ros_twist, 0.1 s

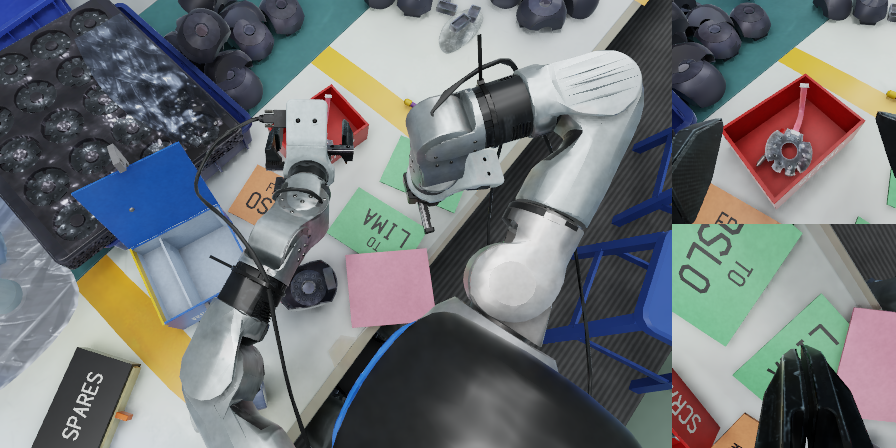R 126 -251 103, -5 -15 -99, -72 69 -7, 0. L 312 -230 156, 50 -75 -43, -83 -55 0, 82. Camera 102 10 690, 18 -25 -95, -82 -57 0

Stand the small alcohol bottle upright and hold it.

right_twist: {linear: {x: 0.000, y: 0.000, z: 0.000}, angular: {x: 0.00, y: 0.00, z: 0.00}}
right_gripper: {position: 0.000}
left_twist: {linear: {x: 0.003, y: 0.003, z: -0.001}, angular: {x: 0.00, y: 0.00, z: 0.00}}
left_gripper: {position: 0.082}
